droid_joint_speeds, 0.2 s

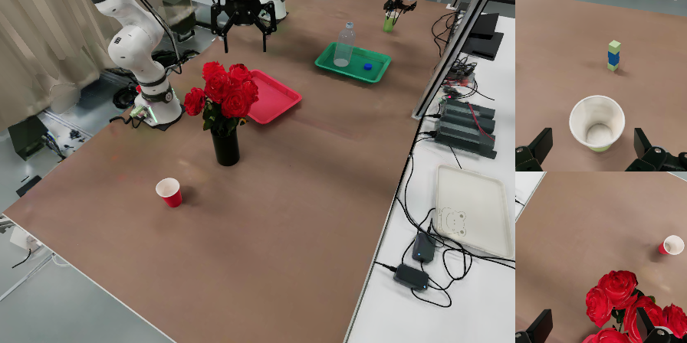R joints 14 -16 -15 -109 -15 99 61, 498 -606 478, 11 -18 -98, -86 -51 0, 88. L joints -26 57 32 -68 14 101 -118, 681 644 121, -26 66 -71, 93 37 0, 88. Camera 856 -1151 856, -32 51 -80, 87 50 -2

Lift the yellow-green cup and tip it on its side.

[-0.28, -0.02, 0.05, -0.26, -0.30, 0.06, 1.11, 0.00, 0.01, 0.01, 0.00, 0.01, 0.00, 0.00, 0.00, 0.00]
